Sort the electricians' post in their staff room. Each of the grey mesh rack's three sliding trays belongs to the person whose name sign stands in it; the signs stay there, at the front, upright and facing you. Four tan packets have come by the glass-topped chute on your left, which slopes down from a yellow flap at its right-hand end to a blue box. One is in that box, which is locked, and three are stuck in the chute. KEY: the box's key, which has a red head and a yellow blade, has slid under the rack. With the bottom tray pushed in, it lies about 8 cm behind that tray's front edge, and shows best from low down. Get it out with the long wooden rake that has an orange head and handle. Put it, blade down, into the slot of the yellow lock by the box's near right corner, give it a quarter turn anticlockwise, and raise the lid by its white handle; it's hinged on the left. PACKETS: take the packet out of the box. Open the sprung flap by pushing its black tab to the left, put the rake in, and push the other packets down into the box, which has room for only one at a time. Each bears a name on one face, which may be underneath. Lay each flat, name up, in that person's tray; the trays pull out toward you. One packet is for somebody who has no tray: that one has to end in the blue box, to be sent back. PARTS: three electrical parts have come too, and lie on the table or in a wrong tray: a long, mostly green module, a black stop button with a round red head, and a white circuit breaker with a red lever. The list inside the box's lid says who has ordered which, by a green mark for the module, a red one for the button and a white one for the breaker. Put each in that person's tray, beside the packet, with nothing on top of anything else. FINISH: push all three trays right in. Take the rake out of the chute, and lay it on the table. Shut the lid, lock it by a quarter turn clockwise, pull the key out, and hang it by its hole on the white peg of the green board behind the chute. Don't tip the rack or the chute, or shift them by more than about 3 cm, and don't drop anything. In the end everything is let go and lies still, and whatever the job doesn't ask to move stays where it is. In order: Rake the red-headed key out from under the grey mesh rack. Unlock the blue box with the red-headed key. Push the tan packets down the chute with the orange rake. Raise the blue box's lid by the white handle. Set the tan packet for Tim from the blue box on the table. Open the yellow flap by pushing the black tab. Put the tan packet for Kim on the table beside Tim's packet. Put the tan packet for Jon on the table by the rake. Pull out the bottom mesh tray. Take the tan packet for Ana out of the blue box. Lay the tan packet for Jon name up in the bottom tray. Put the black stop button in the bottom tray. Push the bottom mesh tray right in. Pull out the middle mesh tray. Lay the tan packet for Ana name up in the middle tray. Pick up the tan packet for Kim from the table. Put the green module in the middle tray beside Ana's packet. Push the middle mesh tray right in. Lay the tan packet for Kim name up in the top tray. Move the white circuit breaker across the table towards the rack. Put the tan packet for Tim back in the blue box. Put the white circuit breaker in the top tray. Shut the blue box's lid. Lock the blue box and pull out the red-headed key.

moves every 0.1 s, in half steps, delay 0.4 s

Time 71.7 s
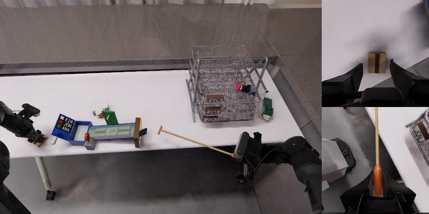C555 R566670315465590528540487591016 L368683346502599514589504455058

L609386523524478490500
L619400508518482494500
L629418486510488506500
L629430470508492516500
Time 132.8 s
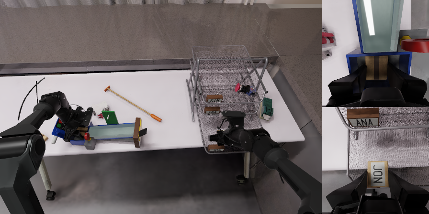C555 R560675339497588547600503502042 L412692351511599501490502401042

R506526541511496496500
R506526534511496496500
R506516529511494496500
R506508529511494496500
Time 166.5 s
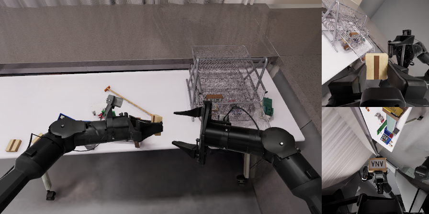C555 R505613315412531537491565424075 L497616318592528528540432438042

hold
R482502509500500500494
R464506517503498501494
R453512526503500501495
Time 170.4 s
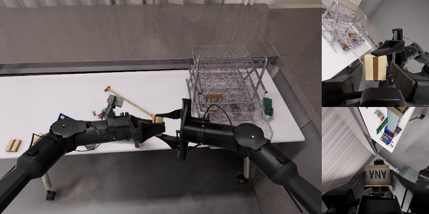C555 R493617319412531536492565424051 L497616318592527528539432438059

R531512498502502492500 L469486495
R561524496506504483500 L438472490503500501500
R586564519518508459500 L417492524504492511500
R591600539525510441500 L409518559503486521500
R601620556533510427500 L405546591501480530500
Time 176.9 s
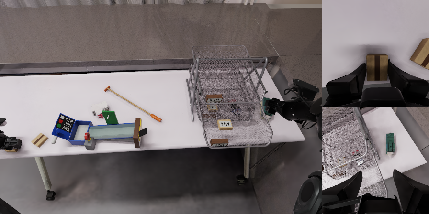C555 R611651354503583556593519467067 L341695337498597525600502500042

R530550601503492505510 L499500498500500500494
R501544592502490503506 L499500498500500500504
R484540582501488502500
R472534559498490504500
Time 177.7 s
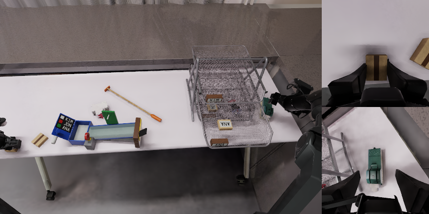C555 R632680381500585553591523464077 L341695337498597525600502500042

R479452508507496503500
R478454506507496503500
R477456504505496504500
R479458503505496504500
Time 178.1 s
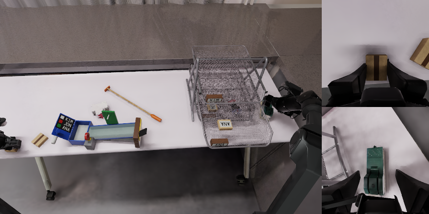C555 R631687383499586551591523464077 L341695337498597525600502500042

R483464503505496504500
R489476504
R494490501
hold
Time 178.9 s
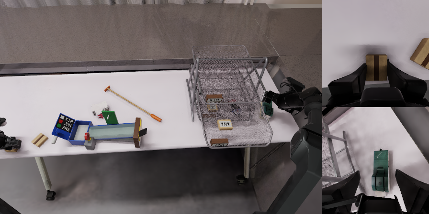C555 R629681384496584553591525466077 L341695337498597525600502500042

hold
R500526500498504501492
R500550500498508501492
R501560506500510500490
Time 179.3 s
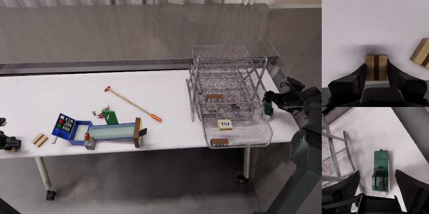C555 R628681384496584553591525467077 L341695337498597525600502500042

R503564510500510500493
R505558513500508500500
R505552513
R505536509
R506524506
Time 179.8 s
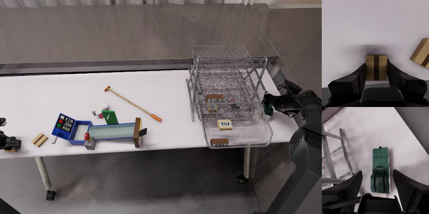C555 R628687385498585553590525464064 L341695337498597525600502500042

R507514503
R507510503
R505510501
R504510502
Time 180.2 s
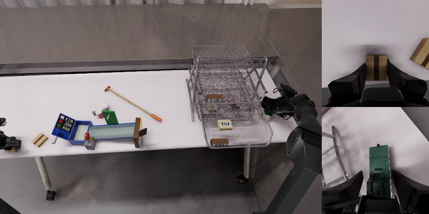C555 R628692386498585553589526462064 L341695337498597525600502500042

R504508502501500497492
R503506501499500498492
R501504502499500498485
R500502500500500500485
R500498500500500500485
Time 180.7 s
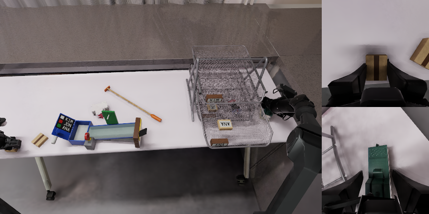C555 R628693386499585553589525462060 L341695337498597525600502500042

R500498500500500500485
R500498500500500500492
R500498500500500500492
R500498500500500500492
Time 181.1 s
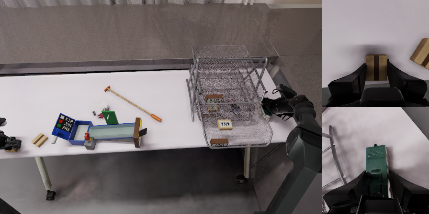C555 R628694386499585553589525462048 L341695337498597525600502500042

hold
hold
hold
R501466497
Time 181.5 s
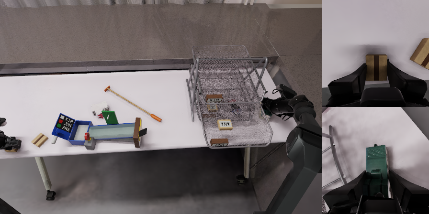C555 R628694386499585553589525462048 L341695337498597525600502500042

R502434496502500499490
R508398486501498495490
R519364477504498488490
R541344459502498476490
R559338444500500465490
R567344430497502460490
R569348421495506456490
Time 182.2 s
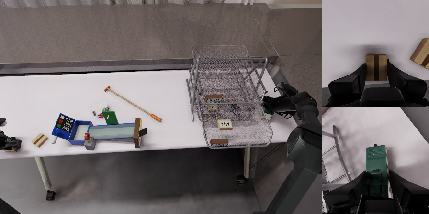C555 R628685384499586551590523463048 L341695337498597525600502500042

R565354414493508457490
R561358410493512460490
R531362412497516467490
R503366415500518472490
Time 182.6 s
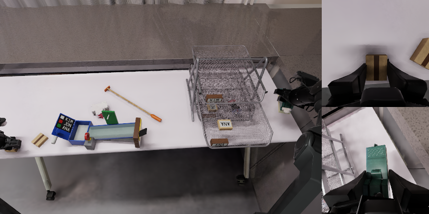C555 R637662375514586549593505464048 L341695337498597525600502500042

R447390438507516489490
R405416461514514503490
R372450485518510519490
R357472499521508527490
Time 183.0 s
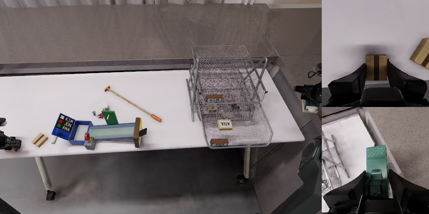C555 R642640361531584545590488459048 L341695337498597525600502500042

R354484501520506534490
R354488497520506537490
R354490489517506541490
R354494482516506542490
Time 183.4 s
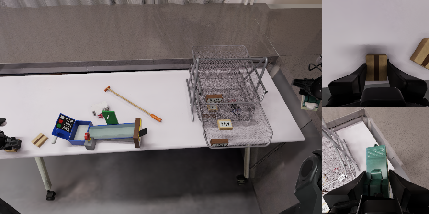C555 R621628356528582550589498454048 L341695337498597525600502500042

R356502469511506545490
R358510461506508545490
R373540455498510543490
R388566448490514538490
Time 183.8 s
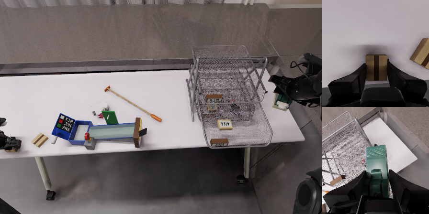C555 R595624353511582557585522452048 L341695337498597525600502500042

R457602475486516511490
R519624500485516486490
R568628525486510464490
R588624531485504455490
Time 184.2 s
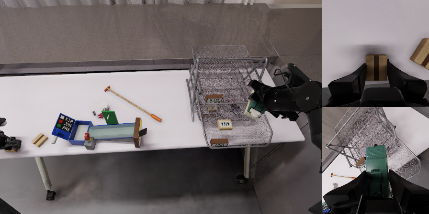C555 R571627342494582557575541448048 L341695337498597525600502500042

R582610535485496455490
R573600533485492460490
R553582538491492470490
R540570544495494480490
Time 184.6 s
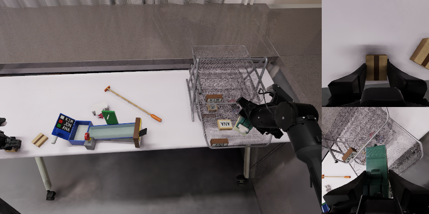C555 R575644339505586550575530441048 L341695337498597525600502500042

R529562545496496486490
R523558542497498490490
R519558533495498491490
R515558526496498493490
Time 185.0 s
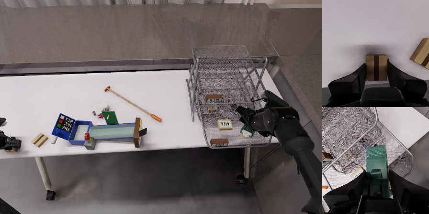C555 R582656343516587546580516442048 L341695337498597525600502500042

R516554519496498493490
R514548515498498492490
R513536513498496492490
R512526512498496492490
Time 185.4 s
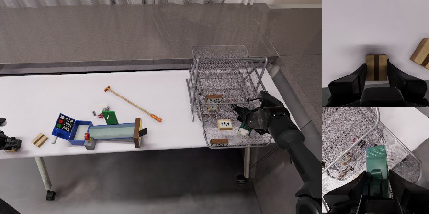C555 R584662347518587546580515442048 L341695337498597525600502500042

R511522510496496493490
R511522510496496493490
R511522510496496493516
R511522510496496493516
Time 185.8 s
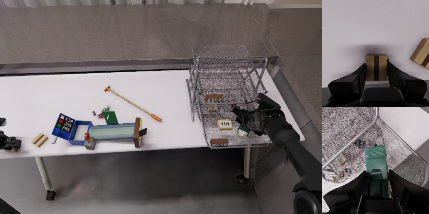C555 R584665348518587547579515441048 L341695337498597525600502500042

R509516507497496495511
R507512503
R503508501
R502504499
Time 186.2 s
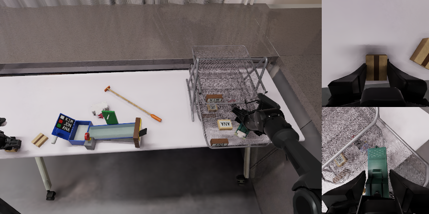C555 R585666349519586547580514442062 L341695337498597525600502500042

hold
hold
hold
hold
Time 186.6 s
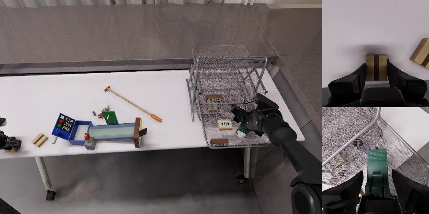C555 R585667349520587546581512442062 L341695337498597525600502500042

R498468497502500499500
R495434496504500500500
R489414478
R484406461498502501500
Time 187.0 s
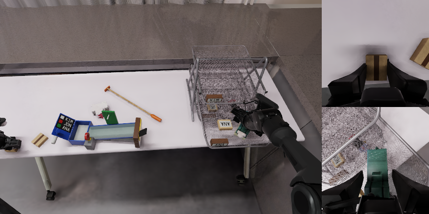C555 R585667349520587546581512443062 L341695337498597525600502500042

R477434423491492501500
R471458394485484502500
R465502363485470502500
R461540344484460500500
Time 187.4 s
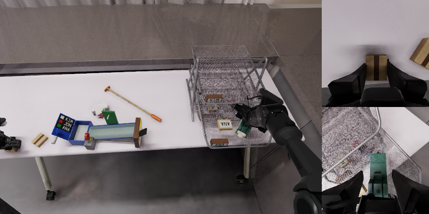C555 R585656348521586547581512443062 L341695337498597525600502500042

R458574367490452499500
R456592398497450499500
R465596449507454496492
R475594485515460494492
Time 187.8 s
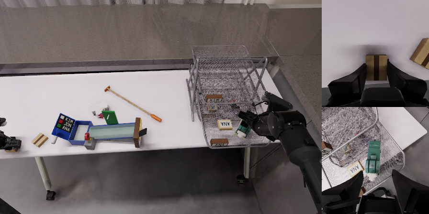C555 R581651329515588546588509454062 L341695337498597525600502500042

R487578505516472492485
R494564510516480492485
R501544513515488494490
R505530516513494495500
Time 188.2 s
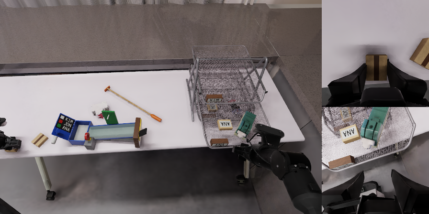C555 R575666315506587549598505480055 L341695337498597525600502500042

R502520511508498498500
R500518507
R497518502499504505500
R496516500497504507500
